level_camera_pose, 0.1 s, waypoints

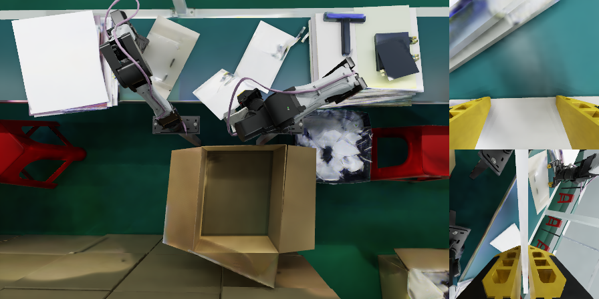R 43 752 230, -42 72 55, -46 -69 55, 6. L -421 1008 511, -24 96 12, 43 0 90, 94. Camera 1021, -2 100 8, 100 2 0
R511688308458572555454431555006 L395752378476596512543500590094

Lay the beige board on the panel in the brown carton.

R513687296447579530429439535000 L402752370477597508535501594094
